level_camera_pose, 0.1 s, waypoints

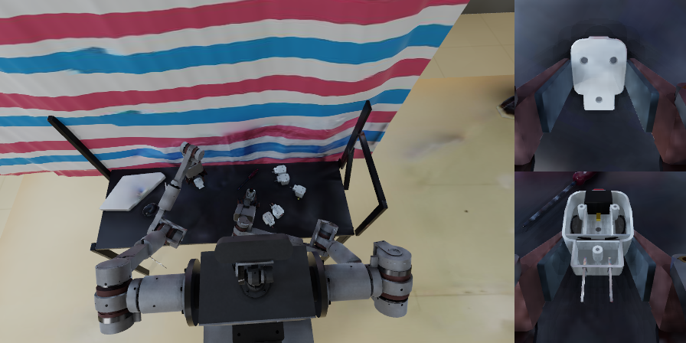R -36 1291 560, 14 59 79, 98 1 -18, 41. L -300 1290 642, 0 100 0, 83 0 55, 41. Camera 1314, 0 88 48, 100 0 0
R491823390514559579598501482041 L425823410500600500583500555041

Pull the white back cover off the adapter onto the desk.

R491823390514560579598500483060 L425825410500600500584500555031
